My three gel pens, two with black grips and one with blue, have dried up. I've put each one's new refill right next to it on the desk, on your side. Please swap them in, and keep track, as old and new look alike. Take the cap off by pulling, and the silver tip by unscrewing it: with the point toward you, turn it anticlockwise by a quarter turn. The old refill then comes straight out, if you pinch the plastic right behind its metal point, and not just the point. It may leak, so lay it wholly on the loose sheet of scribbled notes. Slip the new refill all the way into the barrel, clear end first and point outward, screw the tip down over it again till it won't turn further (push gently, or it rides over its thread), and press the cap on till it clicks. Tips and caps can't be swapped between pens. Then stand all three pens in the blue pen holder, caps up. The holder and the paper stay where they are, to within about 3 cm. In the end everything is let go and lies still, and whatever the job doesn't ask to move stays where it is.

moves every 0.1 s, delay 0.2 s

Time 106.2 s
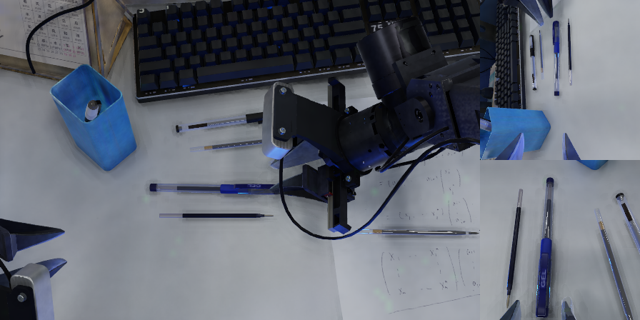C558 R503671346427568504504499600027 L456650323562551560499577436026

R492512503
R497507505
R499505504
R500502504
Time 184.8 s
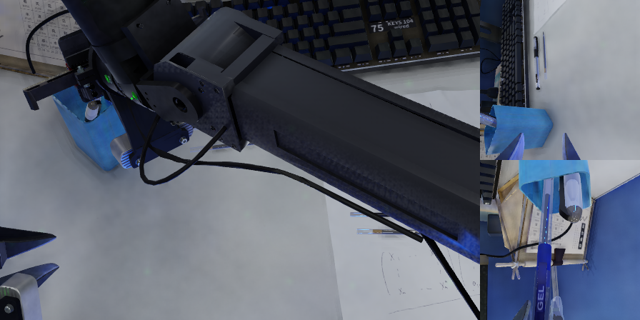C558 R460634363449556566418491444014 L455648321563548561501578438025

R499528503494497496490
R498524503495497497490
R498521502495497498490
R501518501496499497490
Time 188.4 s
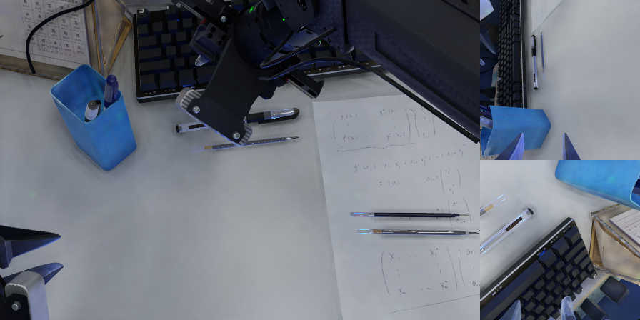C558 R488653370450580534424441528027 L455650322562549561500578437025

R513510498484512506500 L501499502
R512508498483512506500
R513510497483513506500
R513509497483513505500
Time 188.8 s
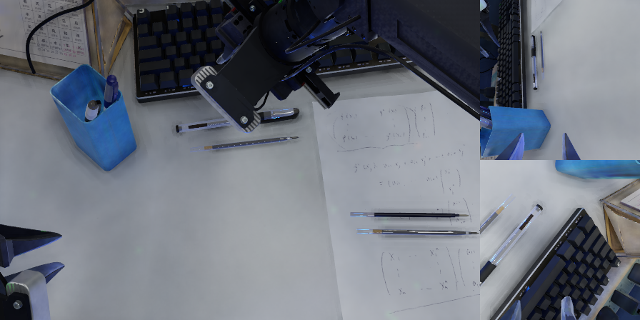C558 R494655371448581528435442548027 L456650322562549561500578437025

R513506497484513506500
R512505497484512506500 L501500501
R512506497483513506500
R512506497483513506500
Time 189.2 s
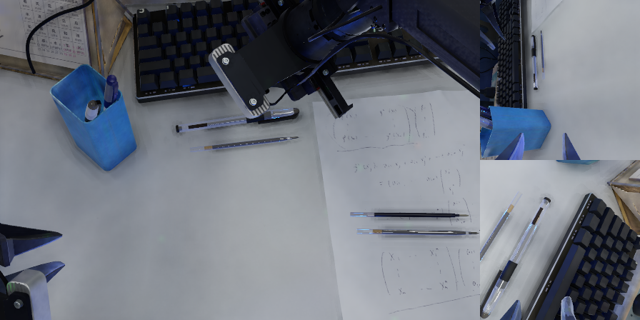C558 R499658371447582522448448568027 L456650322562549561500578437025

R512505497483513506500
R511504497484512506500 L501501501
R512505496483513506500
R513506496482514506500
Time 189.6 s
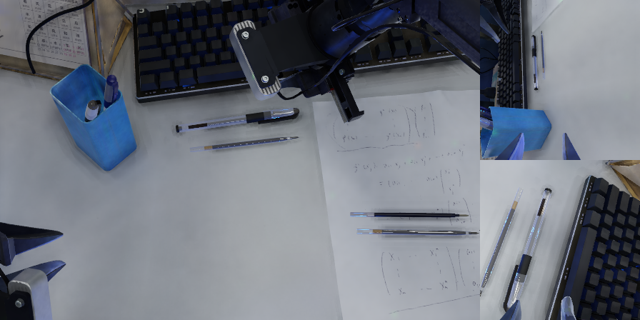C558 R504659372445582517463458583027 L456650322562549561500578437025

R511512496483512506500
R509517495485510505500 L501501500499501500500
R504520495490506503500
R500516497494503502500
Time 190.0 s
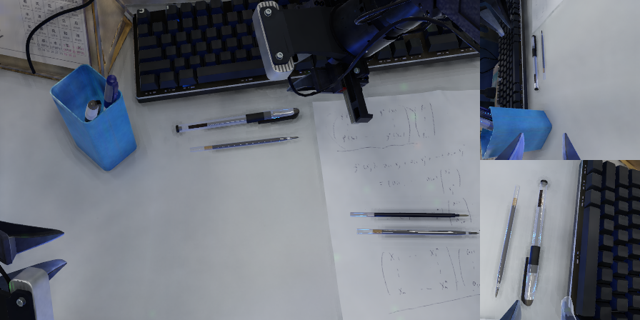C558 R508661372442581511479472594027 L456650323562549561500578437025

R498513498497501502500
R497510496497500502500
R497509497
R498509497
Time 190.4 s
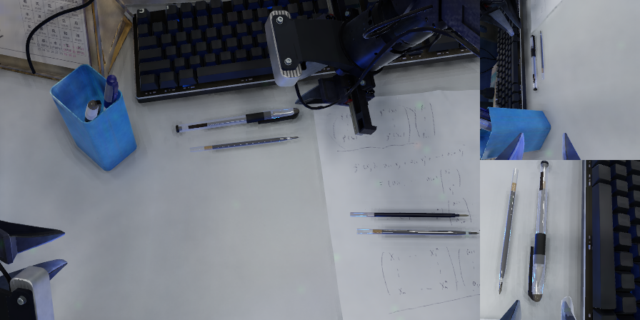C558 R510668372441580510484477596027 L456650323562550560500577437025

R498510496
R498509496
R498506497
R498504497
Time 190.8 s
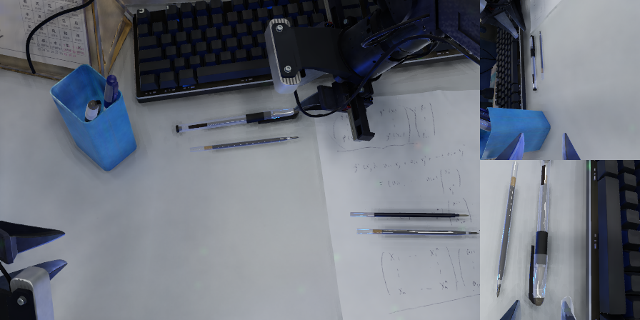C558 R510670372441580510484477596027 L456650323562550560500577437025

R499502496
R499501496
R499501496
R498500496
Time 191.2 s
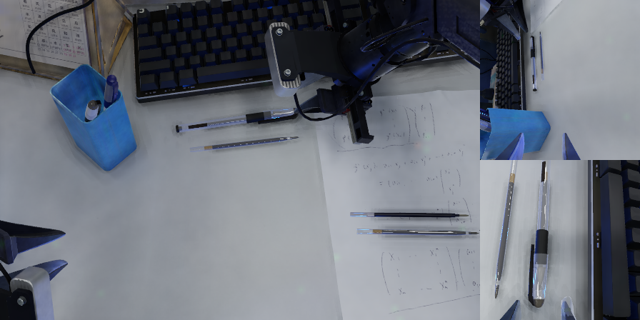C558 R510671372441580510484477596027 L456650323563550560500577437025

R499501497
hold
hold
hold
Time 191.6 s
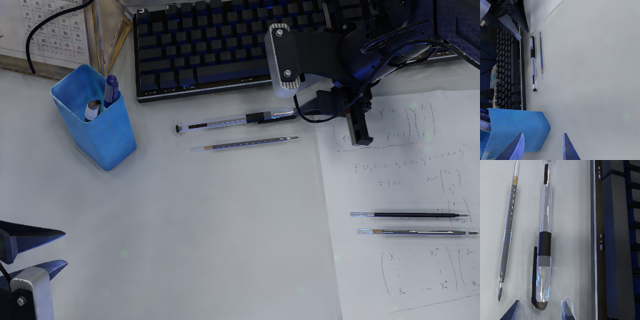C558 R509671371440580509484478596027 L456650323563550560500577437025

R493507499500501500495
R486514500500501500495
R486516501
R492516501
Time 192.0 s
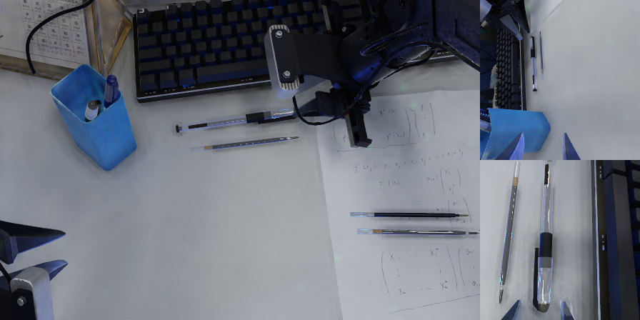C558 R507673371440579508485479597024 L456650323563550560500577437025

R498509504
R500506503
R501503503
R502503503
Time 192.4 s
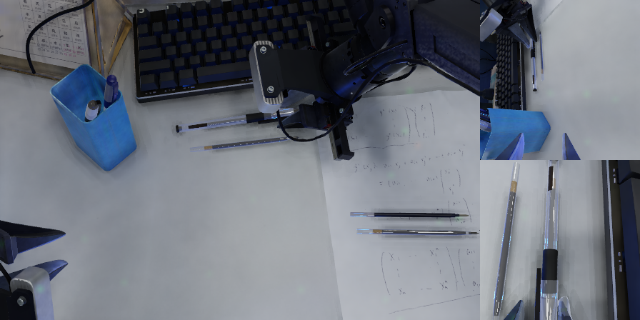C558 R505677370439579508485479597023 L456650323563550560500577437025

R502503502
R502502502
R503503502501500498477
R503503502501500498477
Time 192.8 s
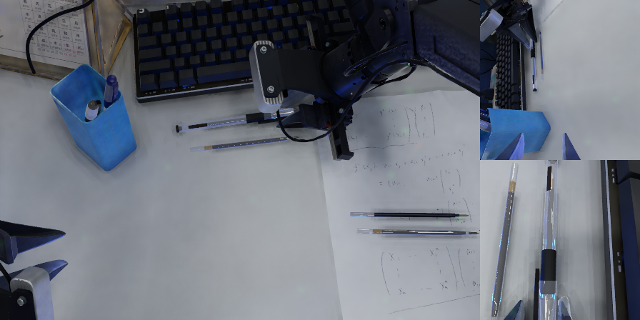C558 R505677371439579508485479597023 L456650323563550560500577437025

R501502501500500499486
R501502501500500499486
R501502501500500499486
R501485493
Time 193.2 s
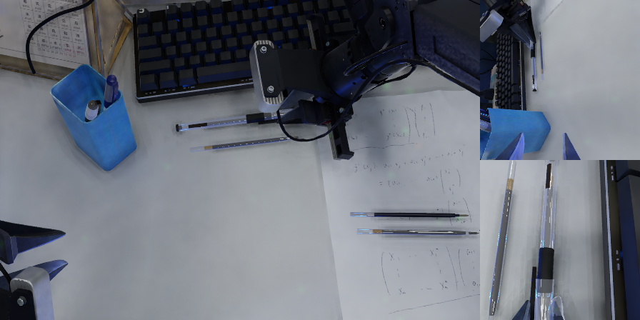C558 R505677371440579508485478596014 L456650323563550560500577437025

R500469486500502499490
R498467474500503500490
R491470467501503503490
R489479465501504504490
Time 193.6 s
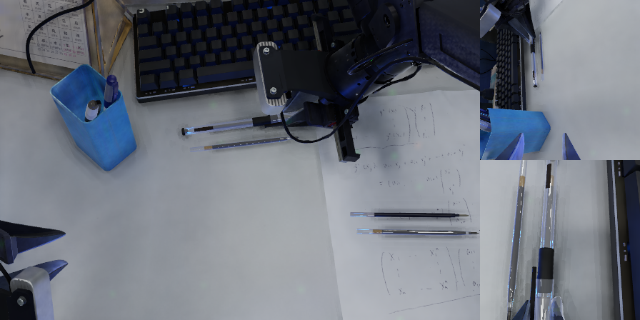C558 R507674367443582509486480597014 L456650323563550560500577437025

R491482466501504504490
R491479467502505504490
R491479468503504504490
R490480467502504504490
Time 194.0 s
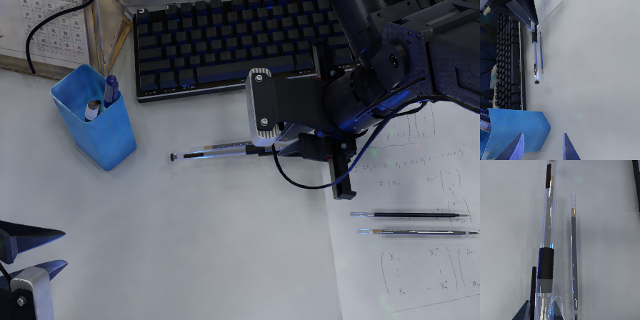C558 R505669353443582511491481598014 L456650323563550560500577437025

R491481467502504504490
R491481467502505504490
R486481468501504504490
R481481469501504504490
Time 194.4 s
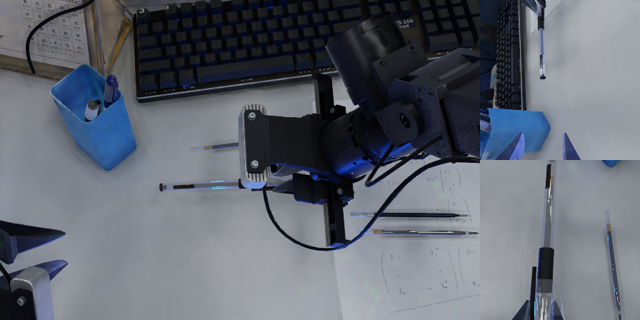C558 R503665339443581515496479598014 L456650323563550560500577437025

R481483474501503503490
R474485481501502503490
R468486486501502503490
R465487487501501504490
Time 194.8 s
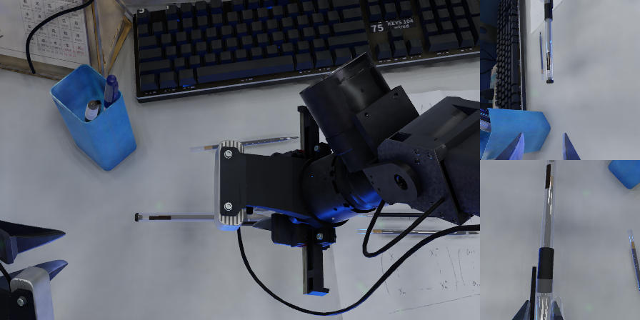C558 R498661328444581518500478598014 L456650323563550560500577437025

R476490493500501504490
R481492496
R480491497
R479491495
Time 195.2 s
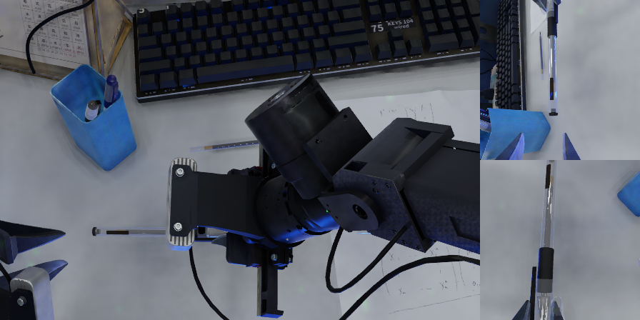C558 R489658324443580519501478597014 L456650323563550560500577437025

R482492494
R485493496
R487493496
R488494497
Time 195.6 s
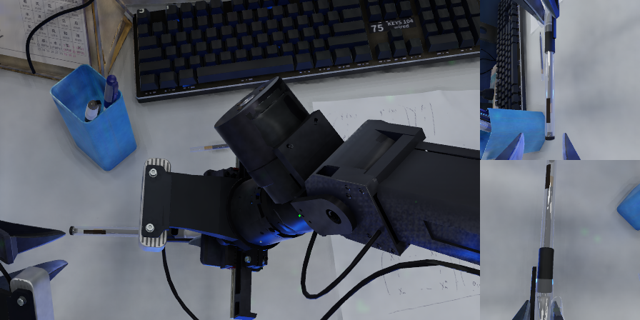C558 R483657323443580520502477597014 L456650323563550560500577437025

R488493497
R488493497
R489493496
R492494497
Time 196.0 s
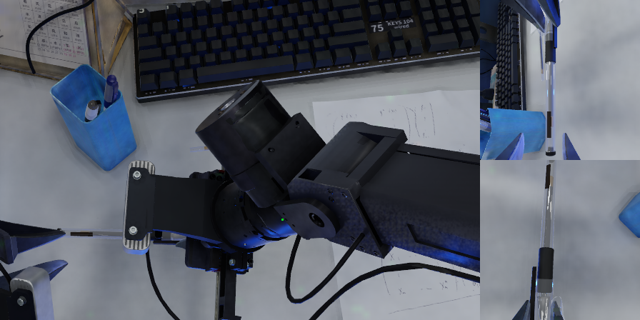C558 R480657322443580520502477597014 L456650323563550560500577437025

R494495498
R495494499
R495494499
R495494499
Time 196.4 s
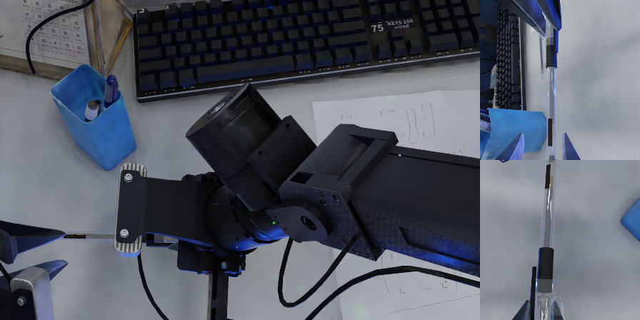C558 R479657322443580520502477597014 L456650323563550560500577437025

R495494499
R496495499
R496496499
R498497499
R498498500
hold
